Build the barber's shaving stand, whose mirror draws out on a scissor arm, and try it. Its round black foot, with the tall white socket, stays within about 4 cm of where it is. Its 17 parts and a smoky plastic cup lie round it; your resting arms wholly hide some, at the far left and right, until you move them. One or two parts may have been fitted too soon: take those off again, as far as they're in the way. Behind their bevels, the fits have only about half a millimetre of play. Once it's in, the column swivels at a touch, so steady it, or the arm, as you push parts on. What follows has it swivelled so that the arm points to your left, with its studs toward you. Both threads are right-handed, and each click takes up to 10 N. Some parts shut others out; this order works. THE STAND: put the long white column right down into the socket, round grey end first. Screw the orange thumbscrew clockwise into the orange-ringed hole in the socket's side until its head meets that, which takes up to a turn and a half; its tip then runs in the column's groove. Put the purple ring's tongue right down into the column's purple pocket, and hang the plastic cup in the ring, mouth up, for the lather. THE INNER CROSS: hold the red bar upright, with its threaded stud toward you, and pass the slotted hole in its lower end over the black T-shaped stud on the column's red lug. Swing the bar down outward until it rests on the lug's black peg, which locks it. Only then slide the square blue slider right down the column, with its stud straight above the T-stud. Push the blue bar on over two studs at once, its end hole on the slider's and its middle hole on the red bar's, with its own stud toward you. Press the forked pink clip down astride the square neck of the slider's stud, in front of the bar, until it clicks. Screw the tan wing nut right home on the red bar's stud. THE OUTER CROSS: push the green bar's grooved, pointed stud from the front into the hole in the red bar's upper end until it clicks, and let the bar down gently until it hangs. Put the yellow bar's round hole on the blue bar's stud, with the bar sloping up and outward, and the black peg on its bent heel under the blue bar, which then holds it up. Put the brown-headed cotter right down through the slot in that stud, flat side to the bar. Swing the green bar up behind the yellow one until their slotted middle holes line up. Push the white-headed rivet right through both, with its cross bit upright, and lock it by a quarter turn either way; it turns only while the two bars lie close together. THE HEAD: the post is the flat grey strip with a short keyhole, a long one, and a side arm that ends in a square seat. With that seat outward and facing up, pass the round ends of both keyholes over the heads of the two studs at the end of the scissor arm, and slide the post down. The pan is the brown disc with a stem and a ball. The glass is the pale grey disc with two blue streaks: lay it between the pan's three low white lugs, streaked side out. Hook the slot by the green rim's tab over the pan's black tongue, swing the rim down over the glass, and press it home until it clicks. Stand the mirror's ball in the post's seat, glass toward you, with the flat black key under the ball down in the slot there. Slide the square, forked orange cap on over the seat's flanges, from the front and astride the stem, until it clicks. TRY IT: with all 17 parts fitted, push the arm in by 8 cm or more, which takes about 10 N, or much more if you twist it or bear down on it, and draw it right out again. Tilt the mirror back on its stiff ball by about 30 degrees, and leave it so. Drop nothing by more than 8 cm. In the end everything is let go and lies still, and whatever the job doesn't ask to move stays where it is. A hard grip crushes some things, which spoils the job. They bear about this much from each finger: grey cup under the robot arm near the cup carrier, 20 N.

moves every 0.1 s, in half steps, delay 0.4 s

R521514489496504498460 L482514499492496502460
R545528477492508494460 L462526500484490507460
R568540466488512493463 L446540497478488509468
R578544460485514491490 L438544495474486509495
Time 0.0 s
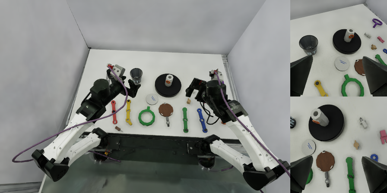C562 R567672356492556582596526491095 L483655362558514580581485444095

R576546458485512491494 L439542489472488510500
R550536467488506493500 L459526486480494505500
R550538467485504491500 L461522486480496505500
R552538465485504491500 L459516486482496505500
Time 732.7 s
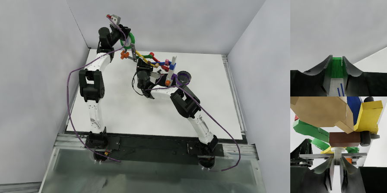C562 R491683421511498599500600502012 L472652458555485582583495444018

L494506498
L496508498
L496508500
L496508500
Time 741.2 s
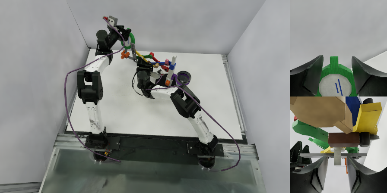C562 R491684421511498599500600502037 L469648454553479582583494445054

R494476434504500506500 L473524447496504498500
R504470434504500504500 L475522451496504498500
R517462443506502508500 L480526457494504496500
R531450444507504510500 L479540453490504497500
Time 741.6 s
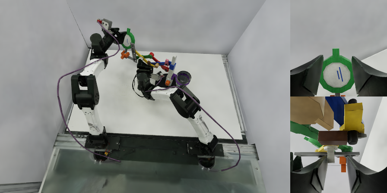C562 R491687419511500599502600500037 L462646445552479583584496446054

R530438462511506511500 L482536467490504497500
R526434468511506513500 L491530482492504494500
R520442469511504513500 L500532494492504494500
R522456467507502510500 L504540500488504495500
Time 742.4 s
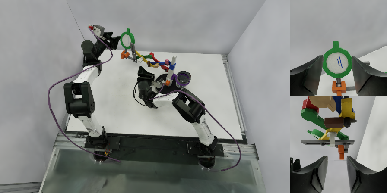C562 R493688405510501599504600499037 L456643433553476582584499445054

R517458473509502510500 L498520506494500498500
R515460479507502510500 L498512506
R511460485506502508500 L498512506
R509460489507502510500 L498512506
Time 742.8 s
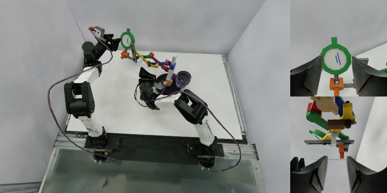C562 R495687402510501599504600499037 L456647433553479582583496445054

R509462489506502508500 L498512506
R507464490506502508500 L498512506
R507464490506502508500 L498508504
R508466492506502508500 L500504502
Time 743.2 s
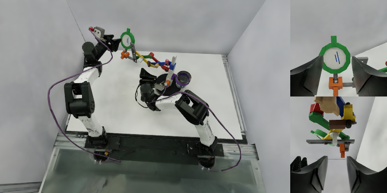C562 R496686401510500599503600499037 L456647433553479582583495444054

R506476494504502506500
R502490496
R500504498
R498510500
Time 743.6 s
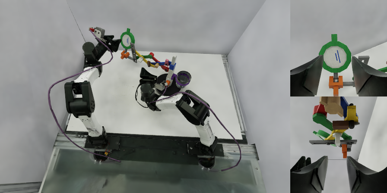C562 R496684400511499599501600501037 L456649433553480582583494445054

R498510500
R498508502
R498508502
R498508502
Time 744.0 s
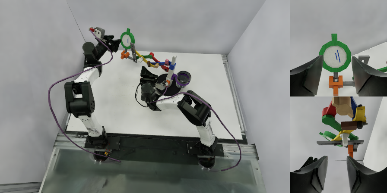C562 R497680399512497599499600503037 L456649433553480582583494445054

R498508502
R498508502
R498508502
R498508502
R498508502
R498506502
R498506502
R498506502
R498506502
R500506502
R500506500
R500504500
R500504500
R500504500
R500504500
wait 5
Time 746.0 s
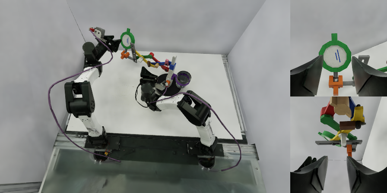C562 R497681399512498599499600502037 L456649433553480582583494445054

done
